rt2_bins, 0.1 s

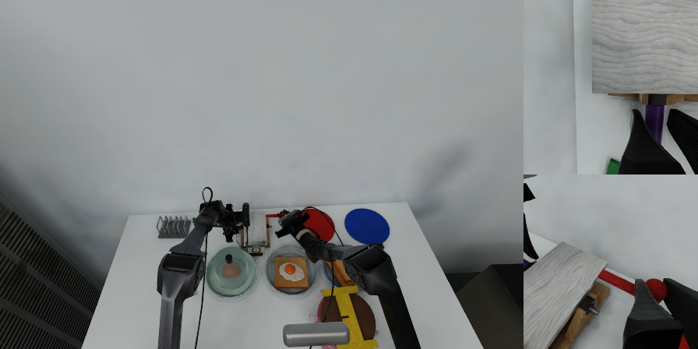R 556 -34 68, 88 43 -22, 47 -87 17, 22. L 528 151 36, 29 -26 -92, -95 0 -30, 32. Camera -101 59 959, 70 -2 -71, -5 -100 -2

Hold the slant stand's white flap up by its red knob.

0 128 128 128 128 128 127 167 128 128 128 128 128 128 174
